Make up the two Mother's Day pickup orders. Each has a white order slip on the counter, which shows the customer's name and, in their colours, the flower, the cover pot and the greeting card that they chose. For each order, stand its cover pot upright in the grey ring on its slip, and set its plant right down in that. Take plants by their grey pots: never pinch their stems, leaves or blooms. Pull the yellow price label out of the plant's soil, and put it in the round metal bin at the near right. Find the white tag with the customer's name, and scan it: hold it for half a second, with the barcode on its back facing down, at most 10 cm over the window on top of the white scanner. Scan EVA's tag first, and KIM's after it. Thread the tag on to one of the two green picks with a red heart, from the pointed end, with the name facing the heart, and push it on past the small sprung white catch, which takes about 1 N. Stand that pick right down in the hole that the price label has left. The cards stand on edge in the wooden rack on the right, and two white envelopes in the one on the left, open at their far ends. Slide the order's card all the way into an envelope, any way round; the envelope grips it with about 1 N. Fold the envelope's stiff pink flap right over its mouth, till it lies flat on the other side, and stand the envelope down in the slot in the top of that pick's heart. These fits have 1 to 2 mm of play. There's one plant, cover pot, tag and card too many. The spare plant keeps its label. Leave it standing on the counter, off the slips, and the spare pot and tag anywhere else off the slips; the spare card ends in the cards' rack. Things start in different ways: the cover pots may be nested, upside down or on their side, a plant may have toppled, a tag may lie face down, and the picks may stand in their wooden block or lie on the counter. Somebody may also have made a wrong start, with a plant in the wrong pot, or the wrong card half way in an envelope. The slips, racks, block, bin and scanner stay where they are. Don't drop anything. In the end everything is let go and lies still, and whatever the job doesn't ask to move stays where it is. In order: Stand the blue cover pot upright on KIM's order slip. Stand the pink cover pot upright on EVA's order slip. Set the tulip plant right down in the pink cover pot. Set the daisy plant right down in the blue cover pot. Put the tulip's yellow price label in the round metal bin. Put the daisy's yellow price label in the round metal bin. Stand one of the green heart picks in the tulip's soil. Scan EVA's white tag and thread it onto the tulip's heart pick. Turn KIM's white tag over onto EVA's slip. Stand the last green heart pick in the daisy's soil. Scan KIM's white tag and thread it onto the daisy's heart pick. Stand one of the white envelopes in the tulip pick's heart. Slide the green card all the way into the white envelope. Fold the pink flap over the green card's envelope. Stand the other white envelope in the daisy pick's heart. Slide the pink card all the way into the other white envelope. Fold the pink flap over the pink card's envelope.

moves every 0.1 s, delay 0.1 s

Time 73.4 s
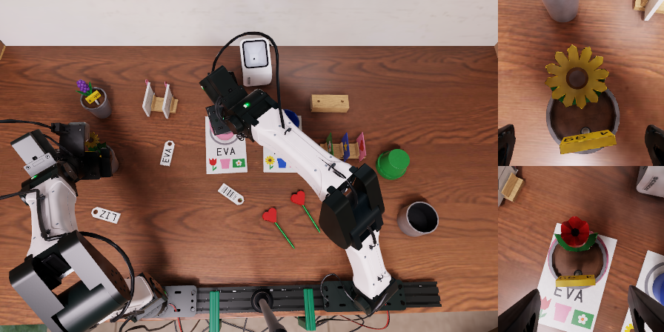C571 R492694352483587546594500533060 L408704329499582557600500502091

R499502500
R499502500
R500502500
R500502500
R500502500
R500502500
R500502500
R500502500
R500502500
R500502500
R500502500
R500502500
R500502500
R500502500
R499511502502500499500 L500508503
R498519503503499499500 L500515505
R500527500502499497500 L502521505
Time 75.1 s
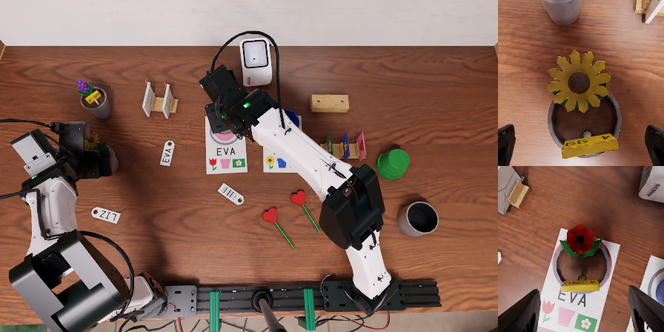C571 R490693353480585548594502534060 L408704330498581558600501502091

R504529497500499495500 L503522502499500499500
R505523498501499495500 L502517502
R506522498501499494500 L501513501
R507521498501499494500 L501511501
R507520499501499494500 L501511500
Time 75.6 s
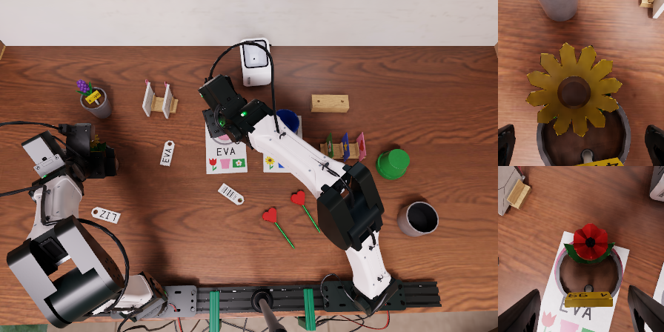C571 R489699354479584551594503535060 L408711332498581559600501501091

R507521499501499494500 L501511500
R507521499501499494500 L501512500
R507520497500499493500 L501509500
R508518497499500493500 L502506499
R507516497499500494500 L501503499
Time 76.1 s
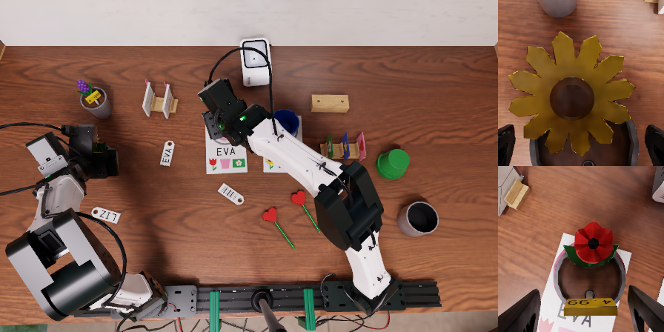C571 R488702354479582552594502535060 L408714333499581559600501501091

R508516498499500494500 L501503499
R508516498499500494500 L501503499
R508516498499500494500 L501503499
R506515498499500495500 L501503498
R504512498499499497500
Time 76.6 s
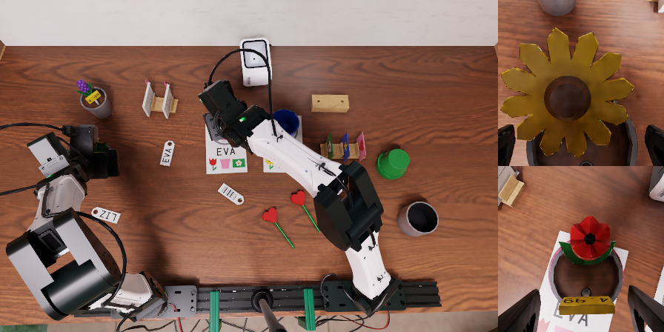C571 R489703354481583553594499535060 L408714333499581558600501501091

R502509499
R501507499
R500504500
R500503500
R500502500
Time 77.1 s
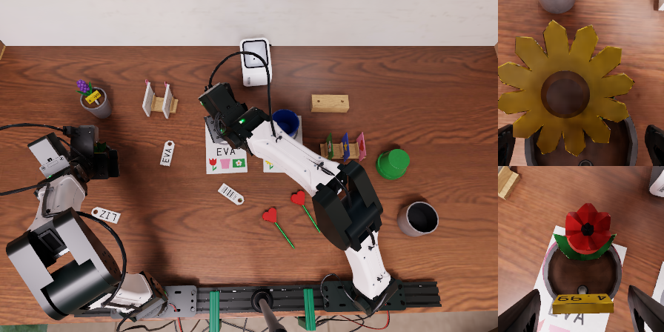C571 R490705353483584552593497536060 L409715333499581558600501501091

hold
hold
hold
R501493500501500501460 L500500500500501500460
R501485499502500501460 L500500500500501500460
R501480499502500502462 L500500500500501500460
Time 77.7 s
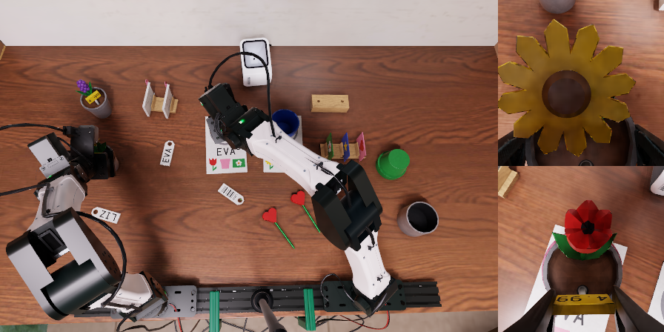C571 R490705353483584552593497536038 L408715333499581558600501501072

R501474500503500503464 L500499501500501500460
R501469499504500504464 L500484500503501502460
R501463499505500504464 L500469500506501504490
R501463499505500504490 L500469500506501504490
R501459499505500505490 L500456500509501506490
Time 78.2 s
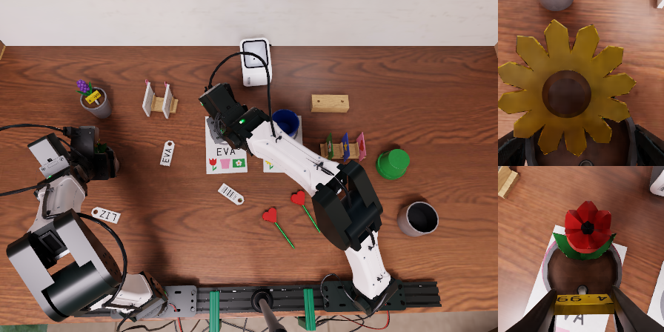C571 R490705353482583552593497536037 L409714332499582558600500501072

R502456498506500505490 L500447500511501507490
R502456498506500505490 L500448499511500507490
R502457498506500505490 L503447503510500506490
R502458498505500505490 L507448505508500504490
R503459498505500505490 L508443509508500504490
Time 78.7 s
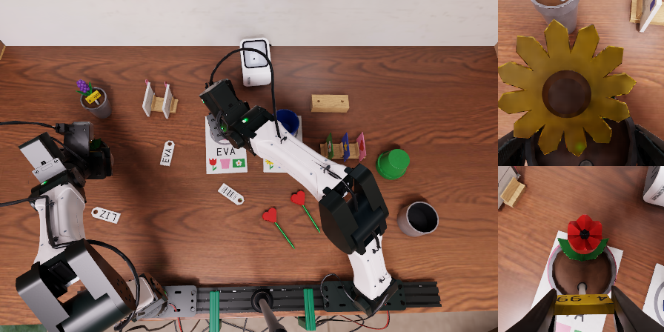C571 R490700353481582554593498536037 L411702330496578562600504502072

R503458498506500505490 L506432516511500506490
R502448498507500506490 L512433517512500506490
R503441497508500507490 L519442515510499504490
R503435498509500508490 L525452512507499502490
R502429499510500509490 L526455512507498501490
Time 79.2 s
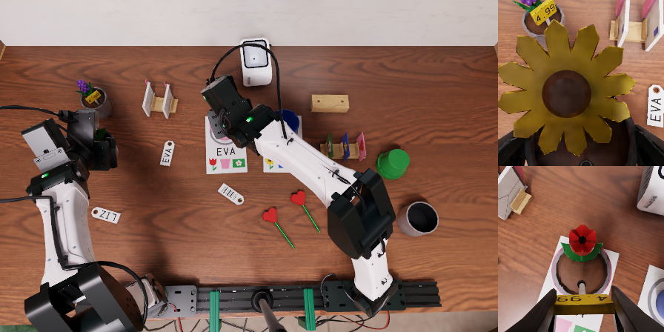C571 R491693352479580556593499536037 L418690332496577563600505499072

R508431490506500505490 L528454513508497502490
R514433482503500502490 L532453514508496502490
R517432477502500501490 L534453513508496501490
R511438484504500503490 L522457511509495501490
R514449484504500504490 L519463511508494501490
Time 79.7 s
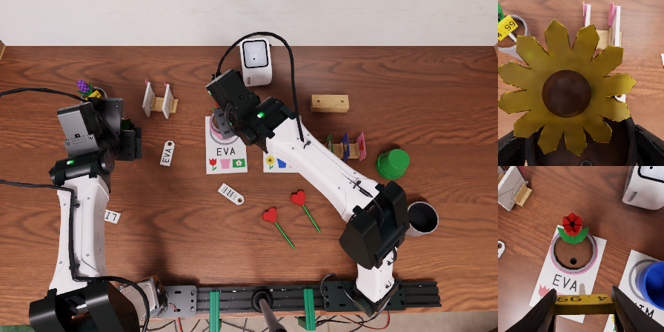C571 R496681346482583553593497536037 L434685336499579562600504496072

R520462480502500503490 L520467511506494501490
R527471474499500502490 L526470512505496500490
R532478471497500501490 L527472514505496500490
R533480470497500502490 L530475515505495500490
R536480469497500503490 L533475515504495499490
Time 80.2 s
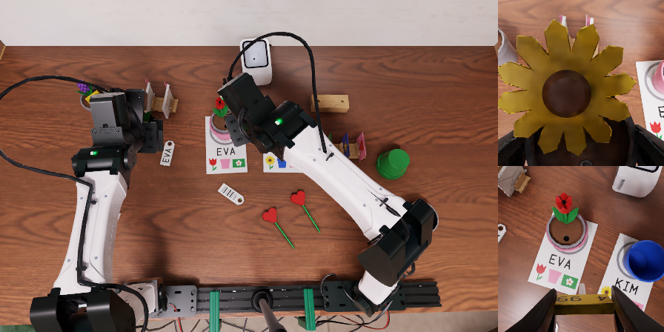C571 R502675339483584551593497537037 L445682338499579561600504497072

R538479469498500503490 L535473515505495499490
R529479476499500504490 L523472514506494499490
R528482477499499504490 L523473513506494499490
R532486475499499504490 L526475513505494500490
R538488471498500504490 L535475515505495500490
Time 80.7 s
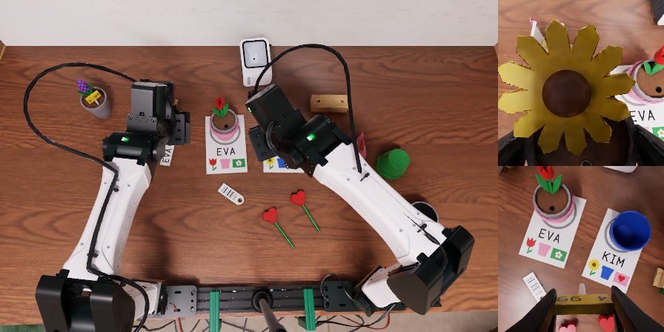C571 R516673328484587547593498537037 L461680342500581559600503497072

R529485477500500505490 L525475513506495499490
R528485477500499505490 L524475514506494499490
R531490475499499505490 L527474514506494499490
R537491472499499505490 L536474516506495499490
R527489478500499505490 L526476513506495499490
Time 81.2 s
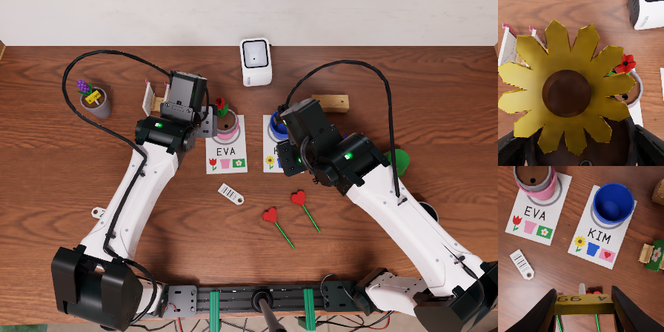C571 R529673319483588544594500535037 L476679345500582558600503497072

R527489478501498505490 L525477513506495498490
R530493477501498505490 L527477514506494499490
R536495473501499505490 L536476515506495499490
R525492478501498505490 L527477512506496498490
R525493479502497505490 L526478513506495498490
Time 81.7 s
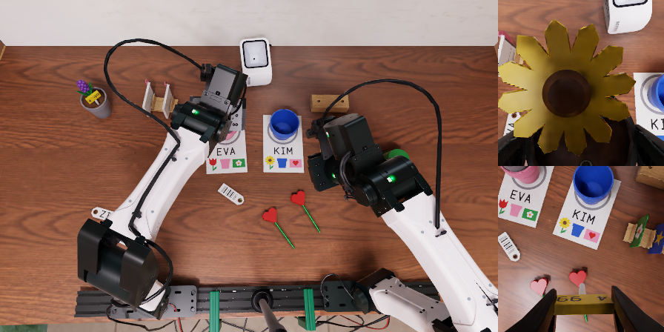C571 R543673312482588545594503534037 L491679348500582557600502497072

R528497479502497505490 L528478514506495498490
R535498475502498505490 L536478516507495498490
R522494479502497505490 L527480511506496498490
R521495480503496505490 L526480512506495498490
R525498480504496505490 L528479514506495499490
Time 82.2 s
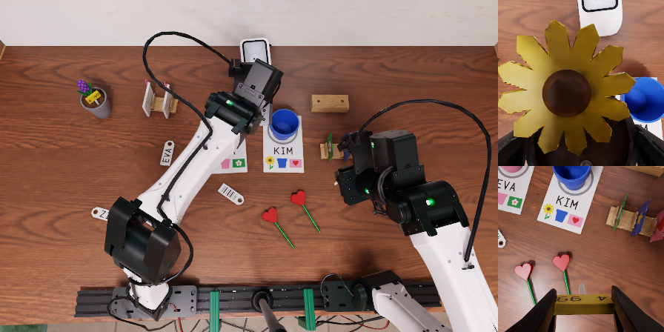C571 R556674306480587546595505532037 L504679351501583556600501497072

R532500477504497504490 L536480516506495498490
R518496482505495504490 L527482511506496498490
R516497484506493504490 L527485511506496498490
R521499483506494505490 L528485513506496498490
R528500481507495504490 L535486516506496498490
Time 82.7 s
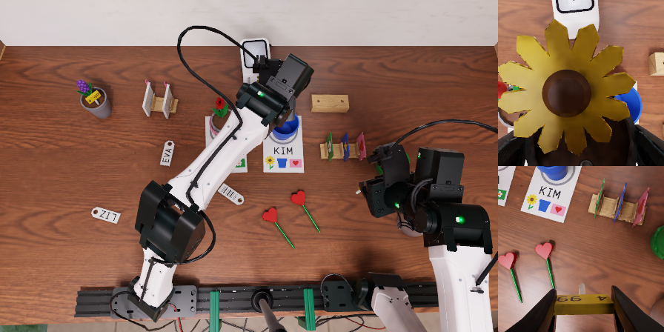C571 R570676300479585548596507528037 L518680354501583555600501498072

R515496487507493503490 L526487511505496498490
R513498490508492503490 L522494510506496498490
R519501490508494505490 L518499511506496497490
R527505490508496505490 L521504513506496497490
R517502494508493504490 L518500512506496497490
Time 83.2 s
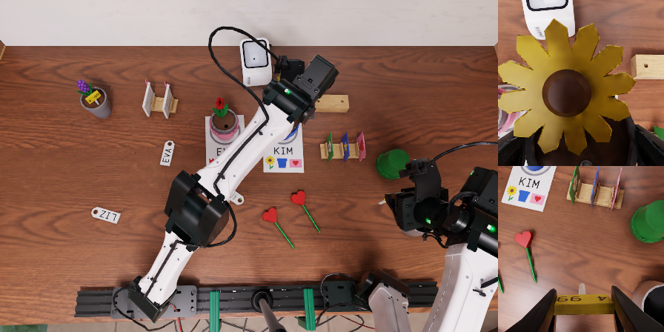C571 R585679294479583551596510524037 L529686357501584554600500498072

R517500496511493503490 L510504508505497498490
R522500496513495502490 L502506506506497499490
R529503495514497502490 L497513503505497500490
R518499497513496501490 L493508499503497502490
R518501499514497499490 L495488501505497500490
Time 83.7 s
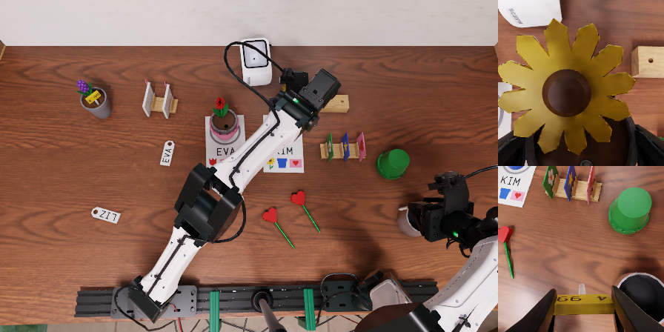C571 R598684291476579556596512524037 L533700358500585552600500499072

R523502501515499498490 L499474505507497498490
R531507501516501498490 L499473505507498498490
R523503502514500499490 L499473505507498499490
R518508505515501498490 L499473505507498499490
R518515507518503496490 L499473505507498499490
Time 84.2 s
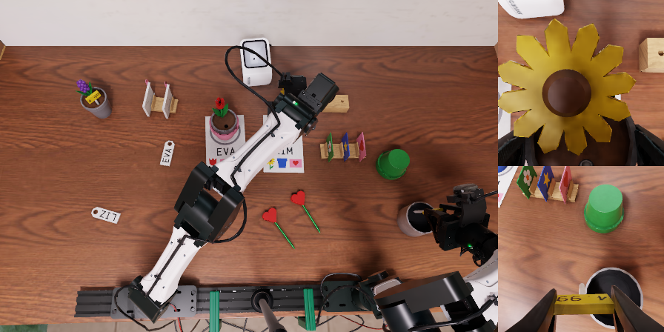C571 R610690289479573565597507523037 L532702358499586552600501500072

R517521506518505498490 L499474505507498498490
R507524505514504501490 L500475504506498498490
R500522505510502502490 L501477503505499497490
R496519504507501503490 L501481503504500497490
R497507503506501504490 L501488502
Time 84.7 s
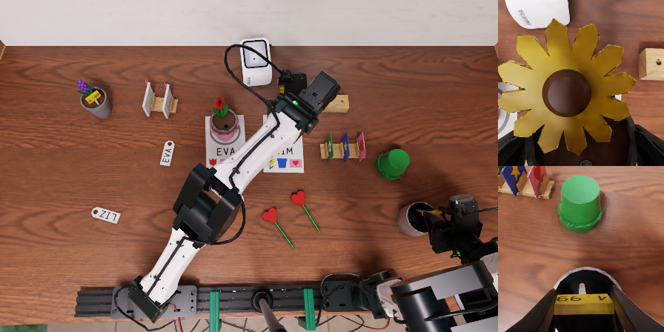C571 R616704291486565575598498520037 L532698358498583555600501501072

R498505502505501503490 L501496501
R500504503505501502490 L501502501
R499506502505501502490 L501504500
R498505502505501502490 L501503500
R499502502505501502490 L500504500
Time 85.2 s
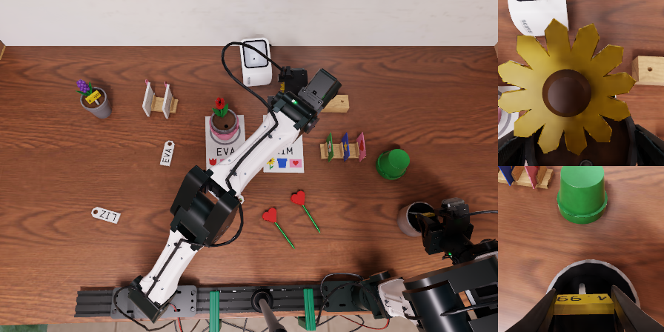C571 R616711291485565575598500520037 L532695359500582557600500501072

R499500502504501502490 L500504500
R500500502504501501490 L500504500
R500500502504501501490 L500504499
R499501502504501501490 L500504499
R499499501504501502490 L500504500
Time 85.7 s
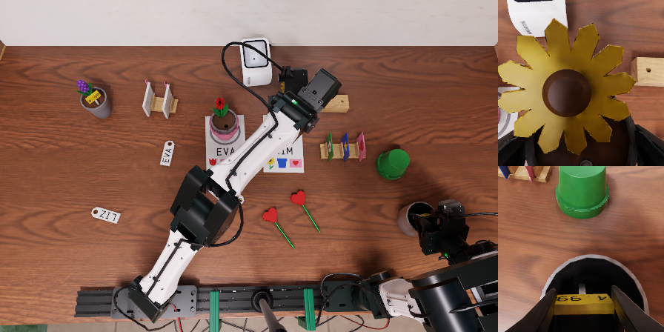C571 R616714291485564575598499520037 L532695359500582558600499501072

R499499500503501502490 L500504499
R499499500502501502490 L500504499
R499498499 L500504500
R499498499 L500503500
R499498499 L500503500
R499498499 L500503499
L500503500
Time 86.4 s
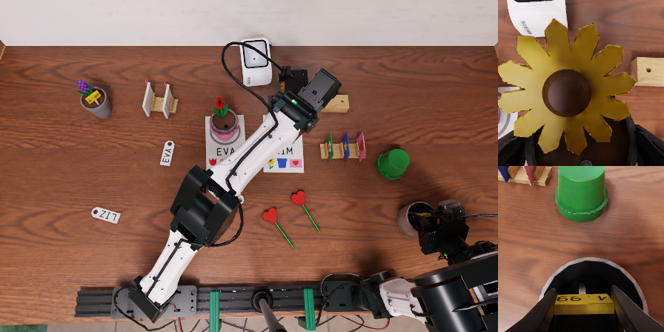C571 R616714291485562577598499520037 L532695359500582558600499501072

L500503500
L500503500
L500503500
L500503500
L499503500
L499502500
L500502500
L500502500
L500502500
L500502500
L500502500
L500502500
L500502500
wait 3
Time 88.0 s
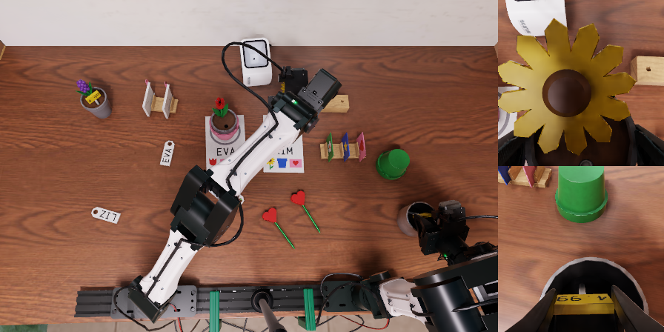C571 R616713291485562577598500519037 L532695359500582557600499501072

hold
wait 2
L500513500
L500525500
L498534499
L495530495497499503490
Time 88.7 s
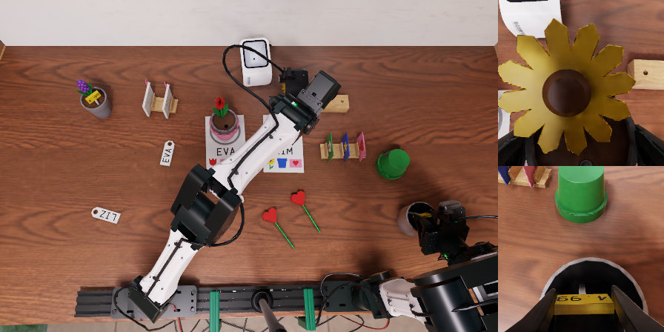C571 R616713291485562577598500519037 L534697360502581559600497501072

L496525496498499502490
L497523497
L497524497
L496523496
L497521496
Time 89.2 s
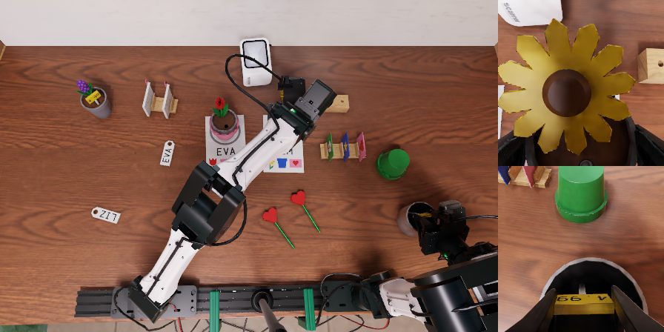C571 R616713291485562577598500519037 L533706360501582558600498501072

L497519496
L497519496
L497519496
L497519496
L496517496
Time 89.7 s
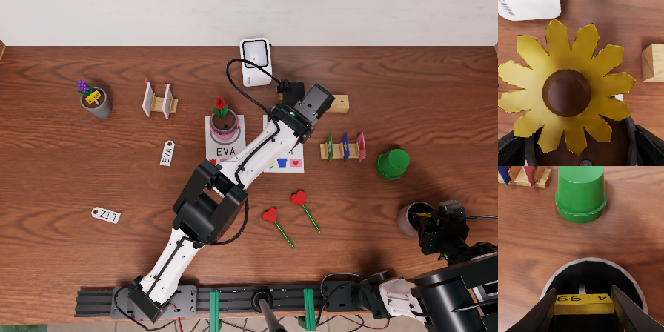C571 R616713291485562577598500519037 L533709360501582558600498501072

L496514496
L496511496
L497510496
L497510496
L497508496
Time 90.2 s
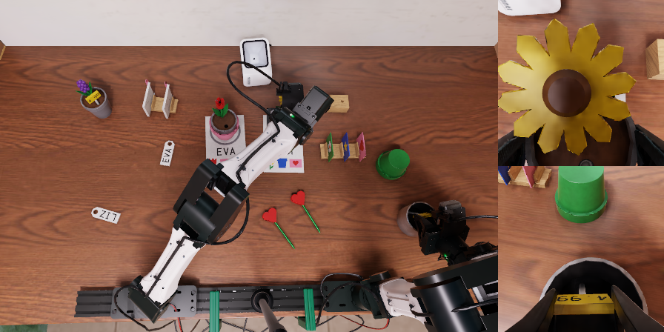C571 R616713291485562577598500519037 L533711360500582558600499501072

L499504498
hold
hold
hold
R501498501500500498518 L500500500500500500521
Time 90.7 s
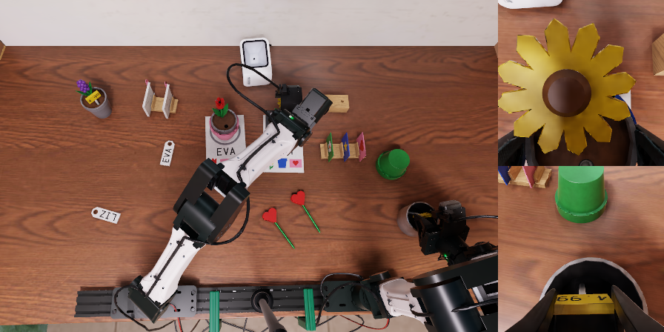C571 R616713291485562577598500519037 L532713359500582557600500501072

R501495502499499497518 L500500500500500500521
R500482501500500493515 L498482501502500498517
R500471500501501490500 L496465502503501496500
R490471508499501491506 L496456501504501495500
R480478516495501496506 L496448500505501495500
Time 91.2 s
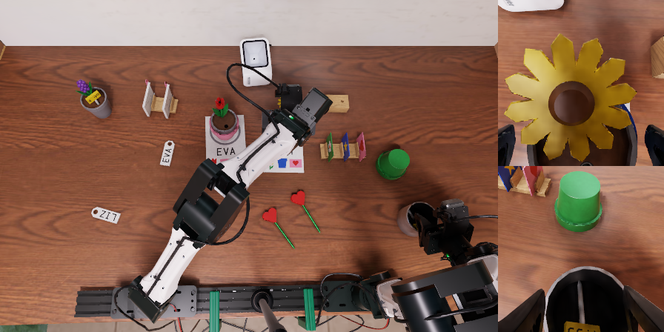C571 R615706292491561579598490519055 L532711359500581558600499502091

R470485520492502502500 L496448498505502495500
R479498511492505506500 L497462499504502496500
R479505510491507507500 L488469493506504497500
R474508513491507507500 L479472487508506498500
R469504519492507505500 L472469481509508499500
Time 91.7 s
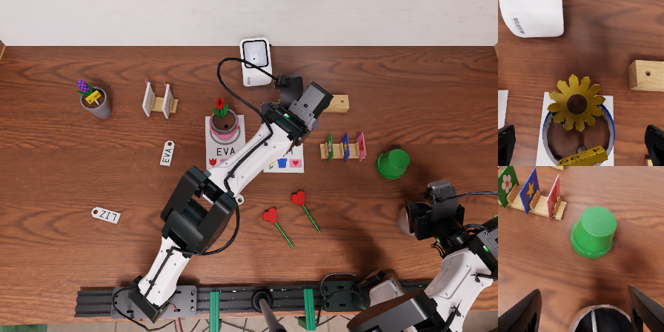C571 R605698299490564576596486525059 L531700358505577564600493500091

R481504513493509505500 L478470487508507500500
R485504512492510506500 L476475488506507500500
R486501515493510504500 L473484487506507501500
R482494520495508502500 L469488483505507502500
R485489522497509501500 L470486482505507501500
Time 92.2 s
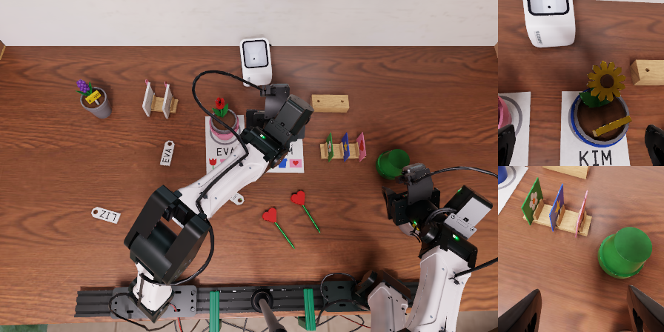C571 R593697306487567573596490526059 L524693352511570571599491494091

R483489525496510500500 L470484481506508500500
R481489529496510500500 L468485479506508500500
R479493530494510501500 L467486477506509500500
R489496524495511501500 L476489482504508500500
R488492524496511500500 L477490482504508500500
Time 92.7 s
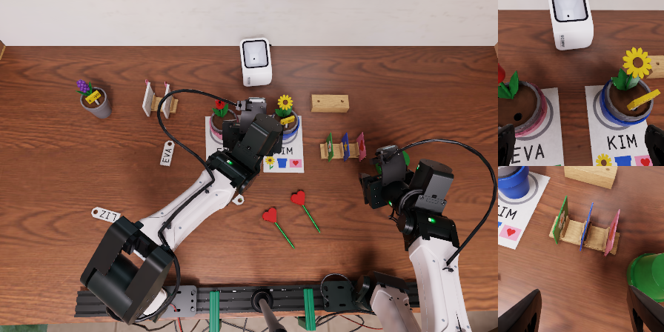C571 R578695315484572567596495528059 L509690344514562577599493488091

R483489527497510499500 L476490480505509500500
R476487531497509499500 L470490476505509500500
R486490524498509499500 L479489482505508500500
R486490524498509499500 L480490482505509500500
R481489526498508499500 L478493480505510501500
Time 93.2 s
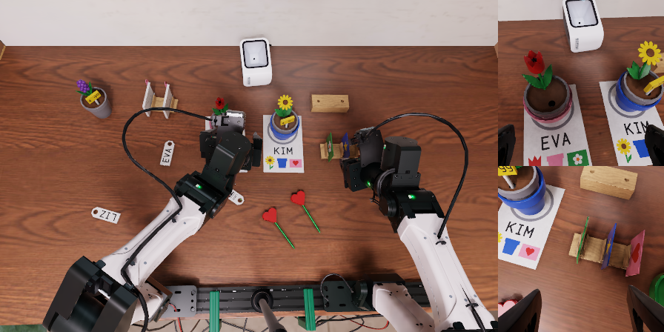C571 R567693322485576563596498526059 L498686336518556581598493482091

R474488530498507499500 L472493476505510501500
R482490524499508498500 L481491482505509500500
R482490524498508498500 L482492481505510500500
R478489526498507498500 L480494478505510501500
R472487531498506499500 L474494474506511501500
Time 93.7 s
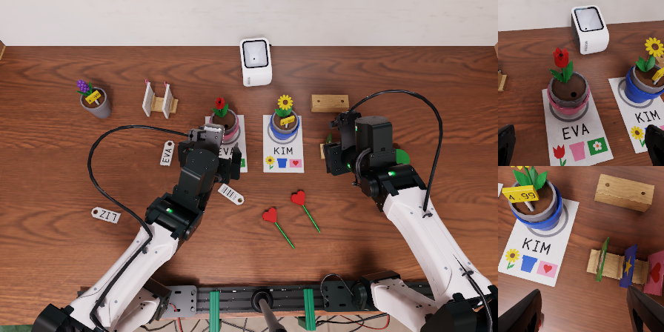C571 R556690330486579559597499525059 L487684329522550584597495478091

R480490525499506499500 L484494480505510501500
R479491525499507499500 L485496480504512502500
R476491526498506498500 L483498477504513502500
R469489531498505498500 L478496473506513502500
R478492525499505498500 L489495478506513501500
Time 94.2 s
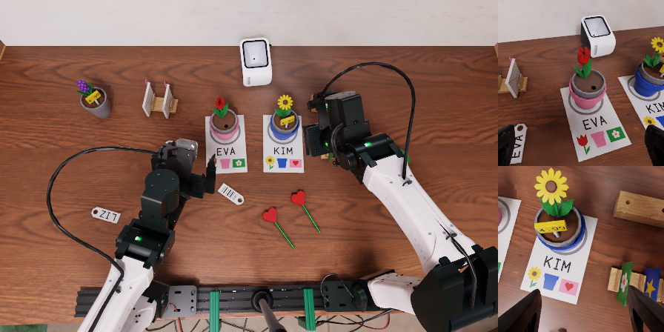C571 R544686338486583555597501525059 L474680321525543587596497474091

R478497526499506498500 L491498478505514501500
R478502526497506498500 L489502478503514501500
R475504528497505498500 L488501477504514501500
R479505524497504498500 L495498480504516500500
R489508518499504498500 L505500485503515500500
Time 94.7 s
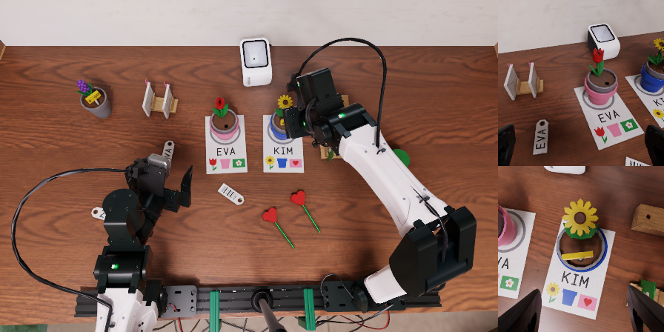C571 R534686347486586549597502524059 L463678315528536589595499470091

R496511513500504498500 L512500489502514500500
R499514509500504498500 L513503491500511500500
R500514509501503498500 L510503493500508500500
R500515508501503498500 L507503494500506500500
R502519506499503497500 L506503495500505500500
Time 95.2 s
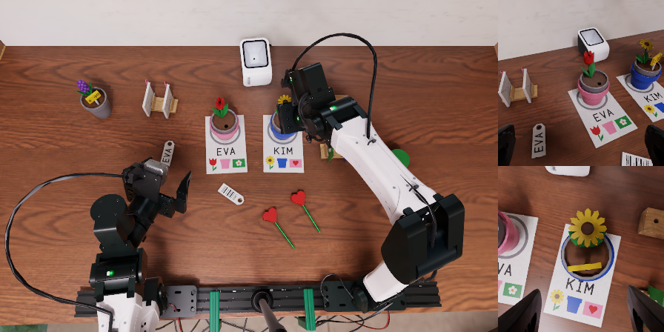C571 R532688349486586548597503523059 L463677312535533587593500463091

R503523503498503496500 L505502496499504500500
R504525504498503496500 L503501497500503500500
R504522503498503497500 L502500499
R504519503498503497500
R503516503499502497500
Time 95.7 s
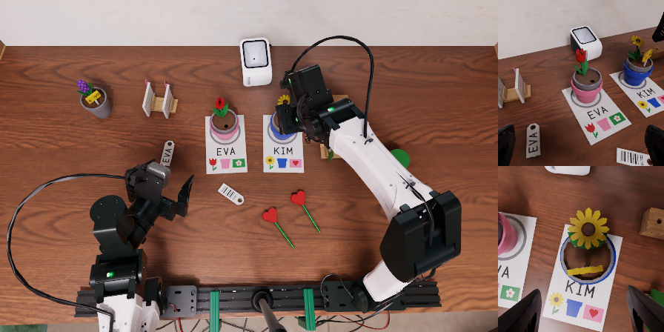C571 R532690350486586549597503523059 L465678311539534586591500458091

R502515503499502497500
R502515503498502497500
R502515503498502497500
R503512502499502497500
R503506502500502498500
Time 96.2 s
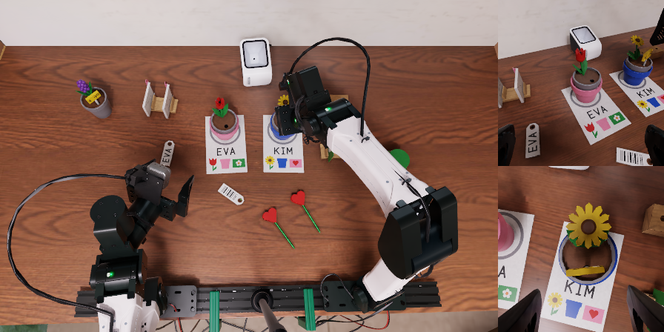C571 R532693350487587547597502523059 L465678311539534586591500458091

R503501501501502498500
R502500501
hold
hold
hold
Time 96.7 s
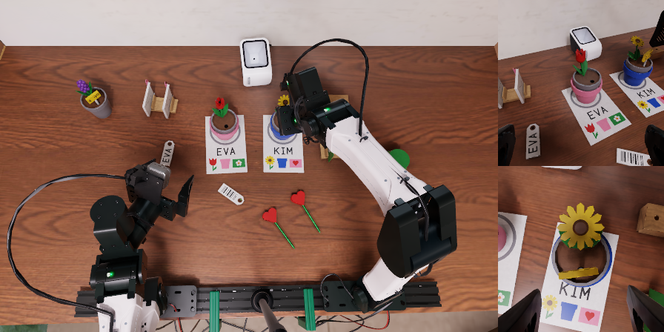C571 R533694351490587548598500521059 L465678311539533586591500458091

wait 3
R497510502499497500500
R496517505499495499500
R496522504498493498500
R497520502498492498500
R497514502499492499500
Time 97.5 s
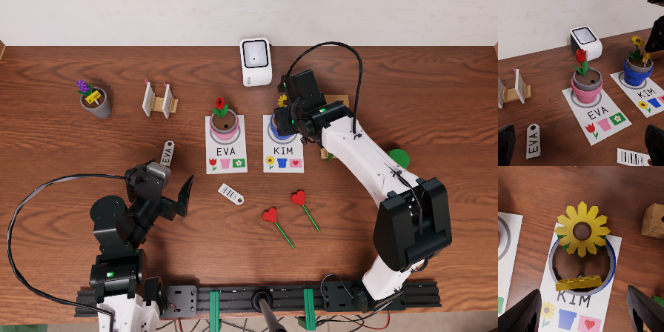C571 R533699352490587548597499522059 L465678311539534586591500458091

R497510502499493499500
R497509502499493500500
R497509502499493500500
R497509501499493500500
R497510501498494500500
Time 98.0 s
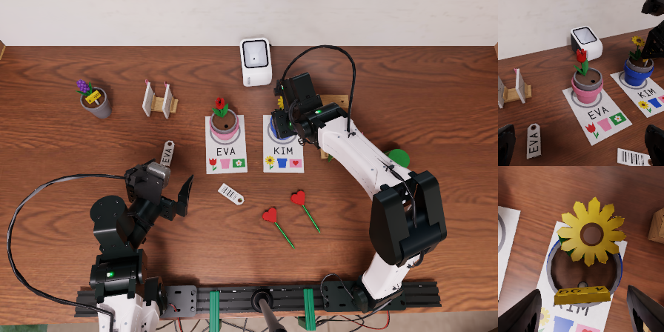C571 R532703354489588547596497528059 L465678311539534586591501459091

R498508500498495500500
R498504500499496501500
R498500500500496501500
R498500500499497501500
R499499499499497501500
